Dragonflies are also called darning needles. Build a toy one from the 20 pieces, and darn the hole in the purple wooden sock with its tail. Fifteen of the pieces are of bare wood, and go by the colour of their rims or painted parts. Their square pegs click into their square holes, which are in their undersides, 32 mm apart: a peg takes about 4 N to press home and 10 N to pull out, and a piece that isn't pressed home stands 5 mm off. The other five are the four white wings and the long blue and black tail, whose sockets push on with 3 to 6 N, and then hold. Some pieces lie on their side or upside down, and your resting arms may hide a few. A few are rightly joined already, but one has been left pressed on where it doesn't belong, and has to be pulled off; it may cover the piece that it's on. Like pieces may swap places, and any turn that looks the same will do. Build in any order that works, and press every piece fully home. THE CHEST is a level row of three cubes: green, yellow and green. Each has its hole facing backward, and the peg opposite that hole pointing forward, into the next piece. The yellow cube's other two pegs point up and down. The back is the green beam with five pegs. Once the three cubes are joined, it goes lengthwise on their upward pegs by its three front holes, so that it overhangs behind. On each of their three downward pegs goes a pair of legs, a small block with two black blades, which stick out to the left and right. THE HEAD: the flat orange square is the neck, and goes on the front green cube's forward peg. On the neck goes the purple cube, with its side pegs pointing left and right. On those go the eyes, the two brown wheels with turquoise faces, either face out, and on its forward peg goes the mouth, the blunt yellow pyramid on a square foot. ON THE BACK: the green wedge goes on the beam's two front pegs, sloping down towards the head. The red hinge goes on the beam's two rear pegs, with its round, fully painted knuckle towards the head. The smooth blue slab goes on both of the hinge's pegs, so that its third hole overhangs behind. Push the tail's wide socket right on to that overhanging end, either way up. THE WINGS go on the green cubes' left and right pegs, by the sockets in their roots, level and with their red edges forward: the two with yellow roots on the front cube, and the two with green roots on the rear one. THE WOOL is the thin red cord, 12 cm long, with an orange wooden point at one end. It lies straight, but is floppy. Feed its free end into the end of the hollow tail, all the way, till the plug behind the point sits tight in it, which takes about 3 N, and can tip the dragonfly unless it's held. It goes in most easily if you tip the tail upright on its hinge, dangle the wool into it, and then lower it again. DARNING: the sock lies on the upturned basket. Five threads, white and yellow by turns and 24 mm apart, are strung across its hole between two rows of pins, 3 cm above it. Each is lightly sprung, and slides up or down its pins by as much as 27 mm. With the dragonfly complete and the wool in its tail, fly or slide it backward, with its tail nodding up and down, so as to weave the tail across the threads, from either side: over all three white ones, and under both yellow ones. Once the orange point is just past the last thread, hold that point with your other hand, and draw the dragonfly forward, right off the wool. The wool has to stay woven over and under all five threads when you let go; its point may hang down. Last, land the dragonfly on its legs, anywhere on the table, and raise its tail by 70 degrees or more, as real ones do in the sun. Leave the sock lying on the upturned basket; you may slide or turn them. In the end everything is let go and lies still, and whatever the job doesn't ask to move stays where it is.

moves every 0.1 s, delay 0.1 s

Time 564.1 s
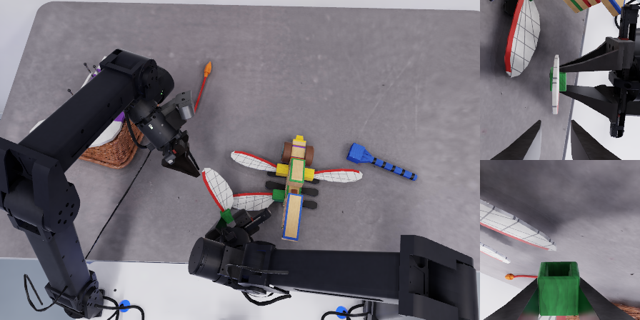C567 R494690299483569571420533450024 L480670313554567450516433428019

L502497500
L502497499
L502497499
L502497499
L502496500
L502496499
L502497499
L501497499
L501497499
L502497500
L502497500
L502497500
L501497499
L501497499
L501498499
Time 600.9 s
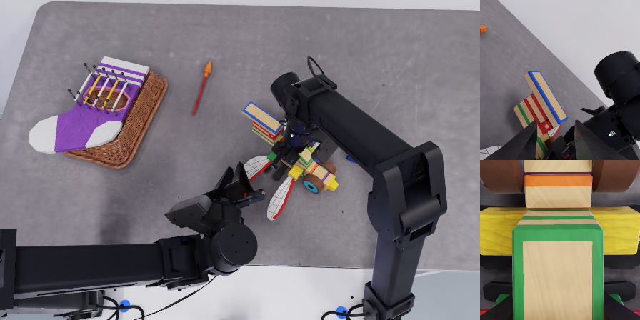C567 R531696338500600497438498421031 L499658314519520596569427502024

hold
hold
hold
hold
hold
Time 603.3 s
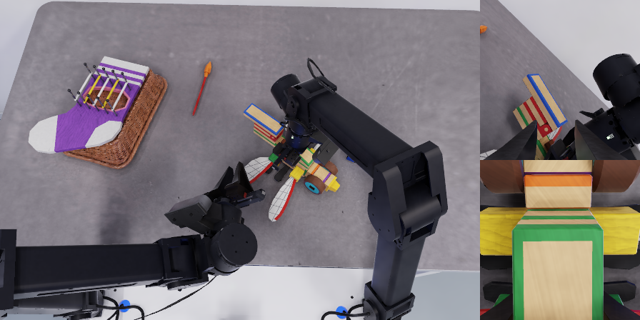C567 R532697338501600497438498421031 L499658314519520596569427502024

hold
R500501500501500500515 L496505507498501503508
R500501500501500500515 L492510515497503506508
R500491501501500500511 L486519527494507512505
R499482500 L484525535492510517500
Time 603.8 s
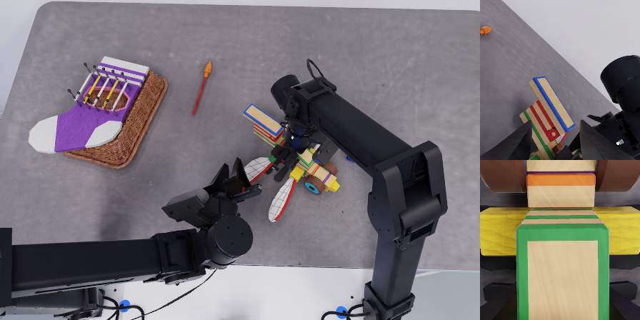C567 R532697338501600498438499421045 L496661320520525595573432503032

R500472499 L480530544490513521500
R501468497 L477535548488515524500
R501466496 L476537550487516525500
R501466496 L477538550487517525500
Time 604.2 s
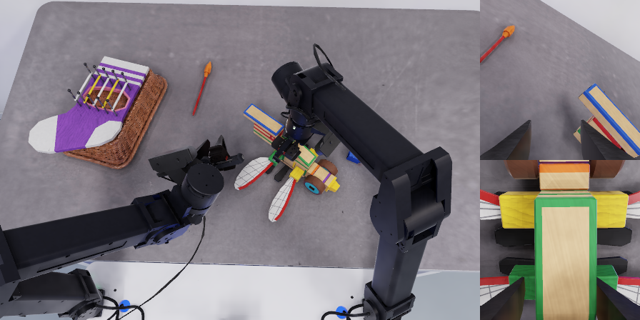C567 R531684339500600500438500421045 L485675342522547586591458499032

R502470496 L478537550487517524500
R502475495 L477537550487517524500
R502486495 L479533543489516522500
R501495496 L481530536490514519500
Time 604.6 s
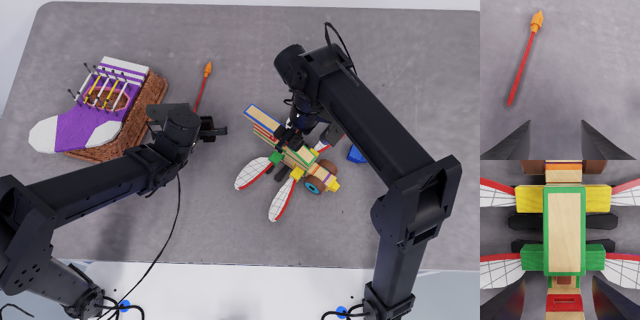C567 R532676339500600499438500421045 L476687360520563575598482490032

R501500497 L487523528492512515500
L489519522494509512500
L494514514496507508500
L496511509497505505500
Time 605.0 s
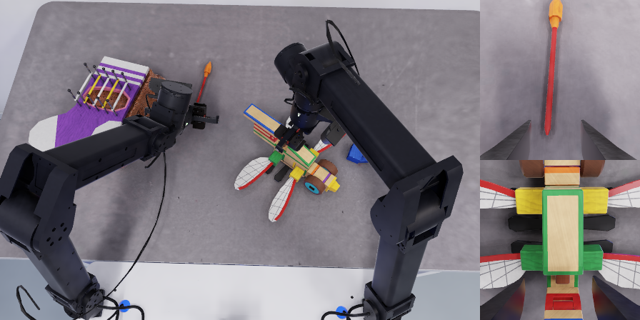C567 R532676339500600499438499421045 L471694369516572567598497480032

L499506505498503502500
L501503502
L502502501
L502503501
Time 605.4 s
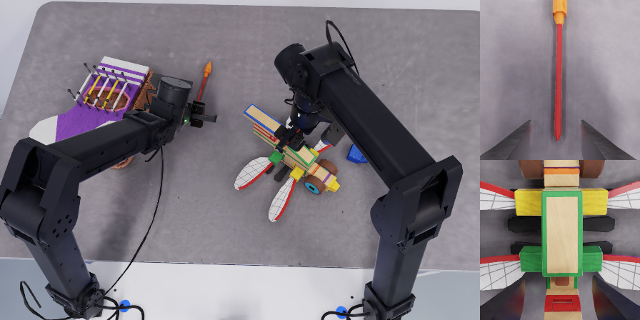C567 R532676339501600498438499421045 L471695370516574566598499478032

L502502501
L502503501
L502502501
L502502501
L502502501
L502502501
L502502501
L501502501
hold
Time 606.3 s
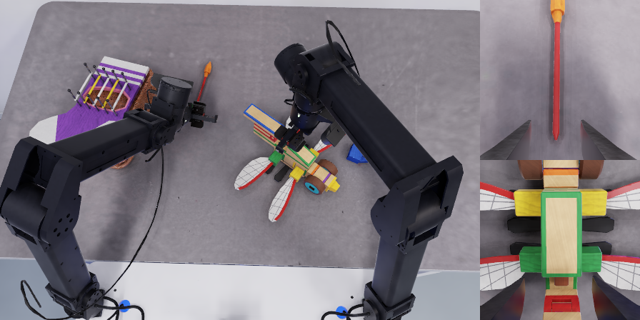C567 R532676338501600498438499421045 L471695370516574565597498478032

hold
hold
L501502503
L501504505
L501504505
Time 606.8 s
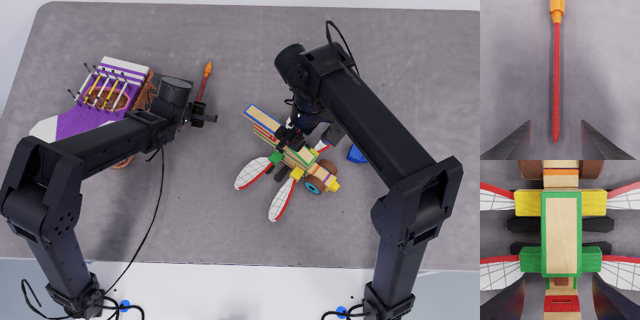C567 R532676338501600498438499421045 L471696371516574565597498477032

L501503506
L502503506
L502504506
L502504506
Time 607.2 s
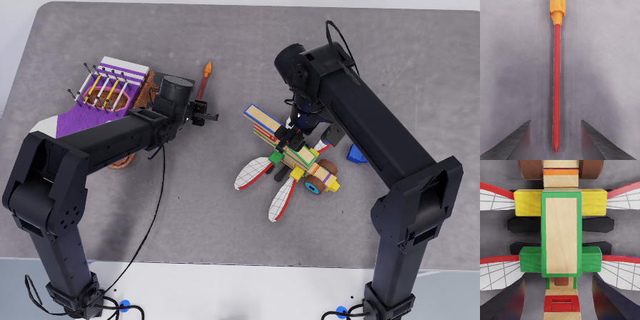C567 R532676338501600498438499421045 L472698373516574565597498477032

L501504507
L501503506
L501503505
L502504506
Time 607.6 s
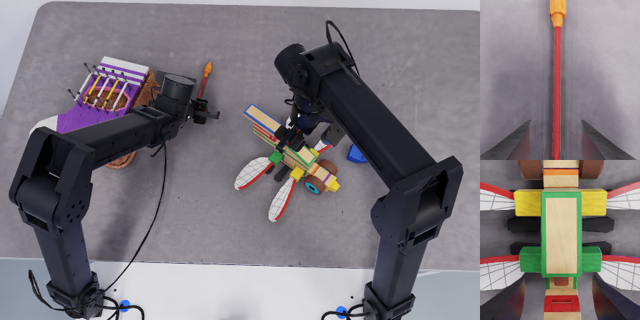C567 R532676338501600498438499421045 L472700375516574566597498478032

L502505506
L501505506
L501504506
L501503505
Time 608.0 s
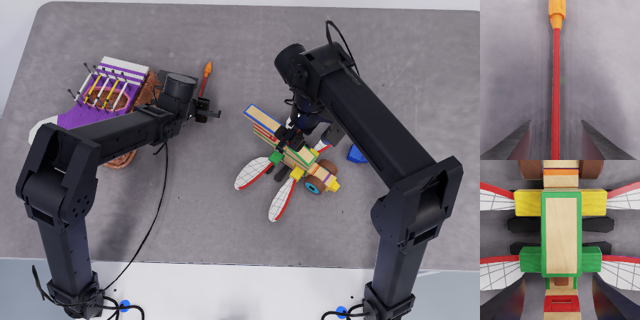C567 R532676338501600498438499421045 L473702377516574565597498478032

L501503505
L502504506
L501505507
L501503504
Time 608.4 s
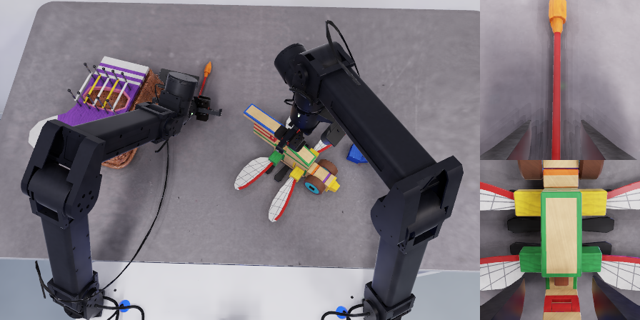C567 R532676338501600498438499421045 L473703379516574565597498477032

L500503502
L500504501
L500505500
L500506500
